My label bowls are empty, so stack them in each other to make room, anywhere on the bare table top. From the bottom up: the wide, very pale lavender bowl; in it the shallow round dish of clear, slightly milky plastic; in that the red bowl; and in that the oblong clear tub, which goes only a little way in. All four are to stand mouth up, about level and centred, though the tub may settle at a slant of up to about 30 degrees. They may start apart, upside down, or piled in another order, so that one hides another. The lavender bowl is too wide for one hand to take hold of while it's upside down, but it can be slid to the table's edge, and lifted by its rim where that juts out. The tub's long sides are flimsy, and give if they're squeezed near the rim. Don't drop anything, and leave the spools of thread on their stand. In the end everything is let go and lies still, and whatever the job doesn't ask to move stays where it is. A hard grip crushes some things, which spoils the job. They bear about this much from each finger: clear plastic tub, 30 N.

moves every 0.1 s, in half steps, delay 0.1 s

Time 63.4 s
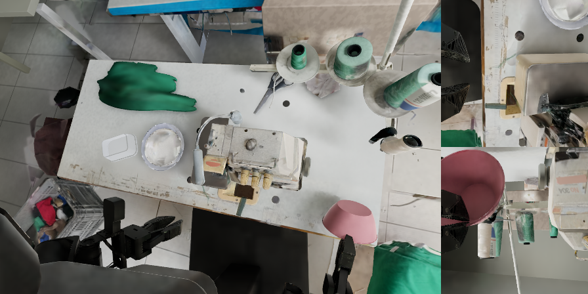C571 R535683229527484595496401485002e505607165 L420682235539587530592466479032e330580182

Re512496495
Re512496495
Re512496495
Re512496495
Re512496495
Re512496495
R500484500493506512498
R500470500483512525498
R483466485482510529498
R485476477480514529498
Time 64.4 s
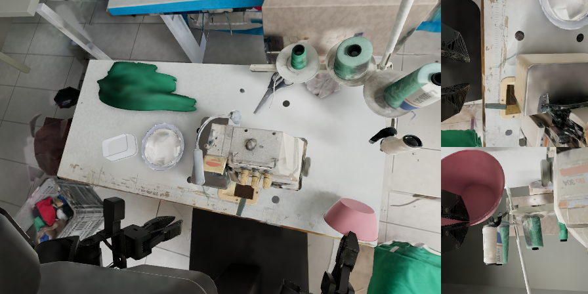C571 R537680230535497593509401494002e503598156 L420682235539587530592466479032e330580182

R485486483480514529498
R483488485482514529498
R485494483482514529498
R481496485482514531498e510438465
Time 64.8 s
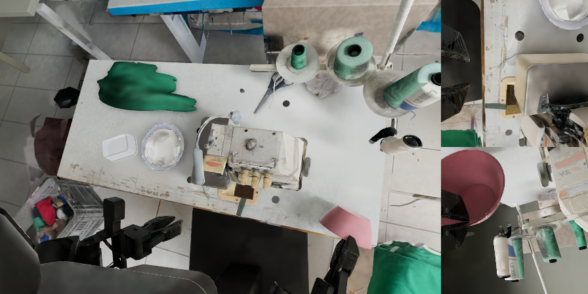C571 R535679228544519588530405506002e502585145 L420682235539587530592466479032e330580182

R481496485482514529498e514440469
R473498489482512529498
R473500487482512531498
R475500485482514531498e515450481
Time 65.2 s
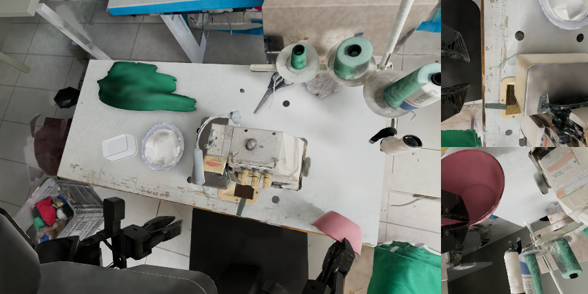C571 R532680227546538580548413513002e503576140 L420682235539587530592466479032e330580182

R475500483480516529498e527454485
R465500490480512529498
R465500490482514529498
R471502487482516529498e522472493
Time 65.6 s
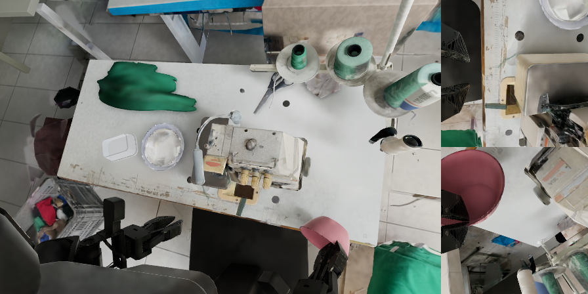C571 R526681224543561566569430519002e505567138 L420682235539587530592466479032e330580182

R482500493491510517498e544486500
R476498499491504517498
R472508491483510525498
R480498497491508519498e532494502
